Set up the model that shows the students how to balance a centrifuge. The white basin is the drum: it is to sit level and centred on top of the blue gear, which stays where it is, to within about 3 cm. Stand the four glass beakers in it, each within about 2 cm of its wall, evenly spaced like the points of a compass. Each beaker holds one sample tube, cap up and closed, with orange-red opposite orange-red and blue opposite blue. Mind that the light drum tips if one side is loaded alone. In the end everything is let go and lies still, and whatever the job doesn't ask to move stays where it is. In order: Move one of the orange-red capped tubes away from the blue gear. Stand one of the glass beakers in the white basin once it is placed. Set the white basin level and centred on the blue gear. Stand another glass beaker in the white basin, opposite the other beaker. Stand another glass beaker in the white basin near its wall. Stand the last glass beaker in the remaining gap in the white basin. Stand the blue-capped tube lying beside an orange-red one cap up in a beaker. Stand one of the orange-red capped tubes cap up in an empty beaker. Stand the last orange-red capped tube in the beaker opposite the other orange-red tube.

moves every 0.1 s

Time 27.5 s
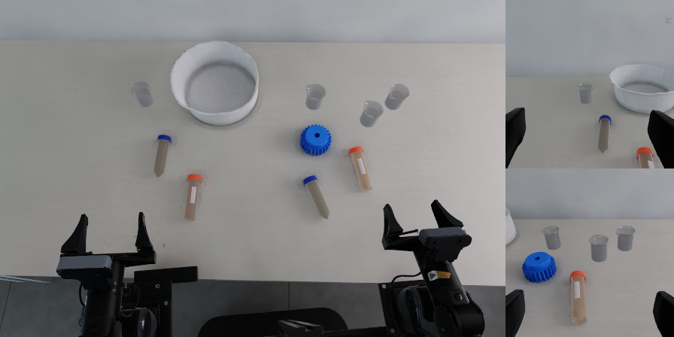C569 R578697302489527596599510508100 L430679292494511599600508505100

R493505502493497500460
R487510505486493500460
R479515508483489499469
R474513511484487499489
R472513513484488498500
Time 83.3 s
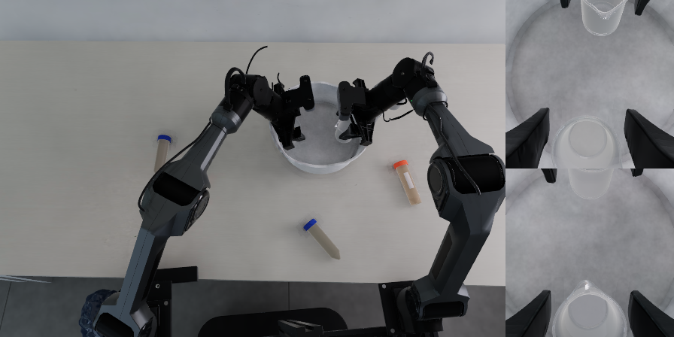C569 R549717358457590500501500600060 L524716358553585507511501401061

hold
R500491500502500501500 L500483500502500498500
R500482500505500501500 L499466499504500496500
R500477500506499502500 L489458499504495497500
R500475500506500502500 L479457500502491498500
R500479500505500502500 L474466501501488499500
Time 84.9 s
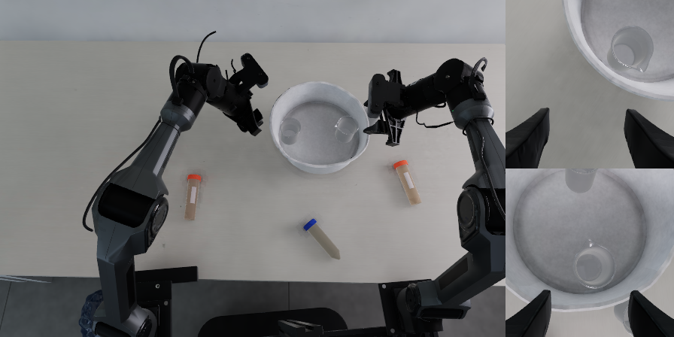C569 R561699354457589517513488598060 L494701359538590520554495416061

R523487513505509501500 L460514500492485505500
R521488513505508501500 L465512499493486504500
R521488517505507501500 L463514500493485504500
R522489520504507501500 L460516499493484505500
R519491518503506501500 L466514500494487504500
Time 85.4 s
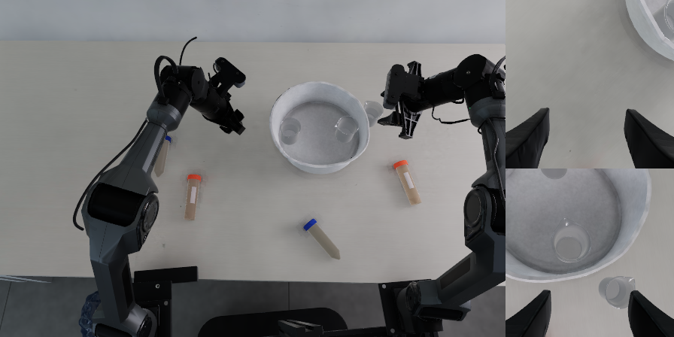C569 R569695358459588525522484596060 L480707359529594518570492429061

R517502519501507501500 L464516501494486504500
R516511520499507501500 L461517501494485504500
R514513518498506501500 L465516500494486504500
R512516519498505501500 L463518501494485505500
R511519520498505500500 L461520501493484505500
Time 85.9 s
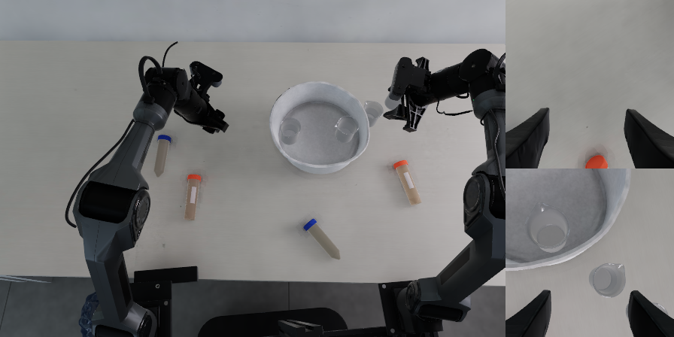C569 R574700363459588524528487595060 L467712360520597516583492445061

R509517518499504500500 L465520500493486504500
R508520517498504500500 L462523499492485505500
R509522518499504500500 L460524498492484505500
R508520517499504500500 L464522497492486504500
R508521517499503500500 L462523496493485505500
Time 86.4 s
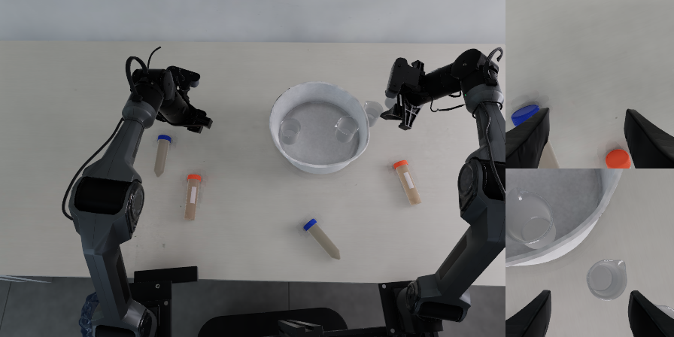C569 R575708368459589520531493595060 L453719361511599512593494464061

R507521517498503500500 L463523496493485505500
R506519517499503500500 L464522496494486504500
R506513513 L474517497495490503500
R505511511500502500500 L478514497496492503500
R505510511500501500500 L480513498497492503500
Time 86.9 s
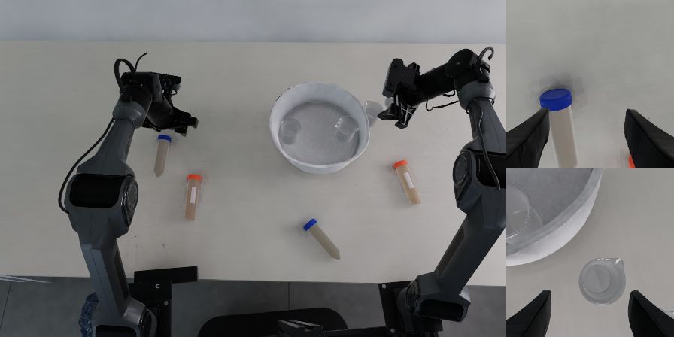C569 R576715371459589518532496595060 L443724360505600508598497479061

R505510511 L481513498497493502500
R504509509499501500500 L482513499497494502500
R504508508 L482512499497494502500
R504507507 L484510499497495502500
R504507506 L486508499498495502500
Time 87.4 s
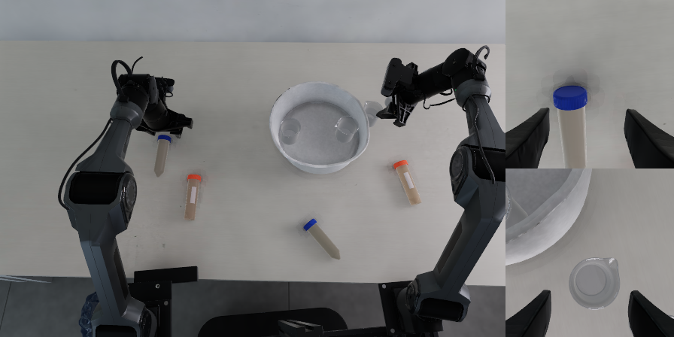C569 R576718373458589517532497595060 L439727360502600506599498486061

R504506506499501500500 L486507500498496502500
R504506506 L486507500498496502500
R503505505 L488506500498497501500
R503504503 L491505500
R503502503 L493503500
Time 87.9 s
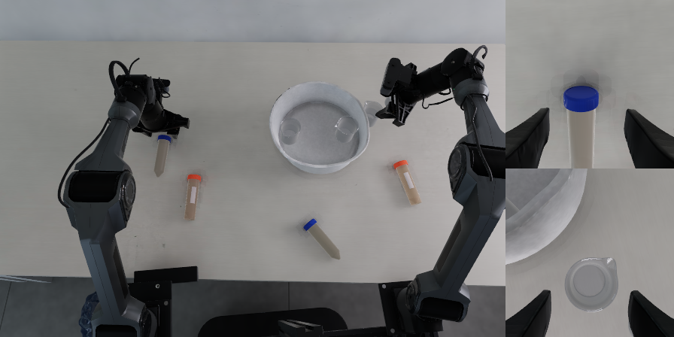C569 R577720374458589516533498594060 L436729360501600505599499490061

R503501503 L494503500
R503501503 L495502500
R503502503 L495502499
R503502502 L495502499
R503501501 L497502499
